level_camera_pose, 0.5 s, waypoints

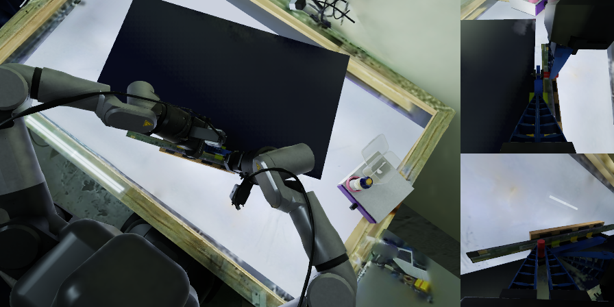R 44 874 148, -32 94 14, -90 -34 27, 13. L -5 870 194, 69 70 -19, -27 0 -96, 0. Camera 927, 4 98 20, 100 -4 0
R511718287468594514410466527013 L499718299569570481473500404000

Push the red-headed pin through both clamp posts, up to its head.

R511718287469594515410466526028 L498712299568571480472500404000
